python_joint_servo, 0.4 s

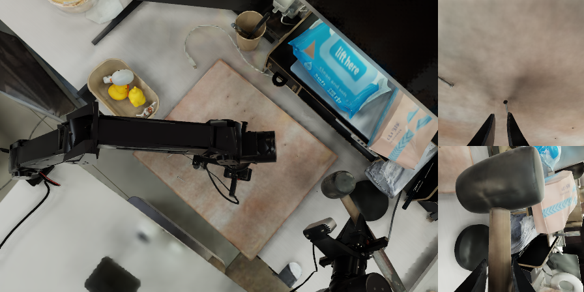R joints -21 70 37 0 -32 -89, 365 -344 147, 83 24 -50, 55 -21 81, 20. L joints -49 133 114 -58 2 -168, 321 -86 41, 8 -19 -98, 88 47 -2, 13. Camera 180 -122 1022, 14 11 -98, 64 -77 0
right.servo_j([-0.366, 1.222, 0.645, 0.002, -0.555, -1.548])
right.gripper.move(0.020)
left.servo_j([-0.857, 2.326, 1.987, -1.016, 0.033, -2.936])
left.gripper.move(0.013)

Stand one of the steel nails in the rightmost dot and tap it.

right.gripper.move(0.000)
left.servo_j([-0.859, 2.324, 1.989, -1.007, 0.011, -2.944])
